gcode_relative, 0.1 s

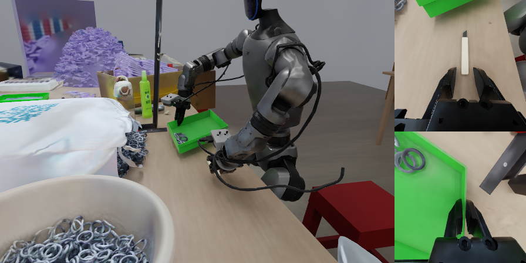R 251 -229 39, 23 19 -95, 59 -80 -2, 5. L 167 133 20, 9 -70 -71, -99 -12 -1, 32. Camera 328 817 406, -14 -92 -36, -99 15 0

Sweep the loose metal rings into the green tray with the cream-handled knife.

T1 G91 G1 X3.9 Y4.7 Z-3.2 A0.0 B0.4 C0.0 S0.0
T2 G91 G1 X-0.7 Y7.4 Z12.2 A0.2 B0.1 C0.2 S32.3
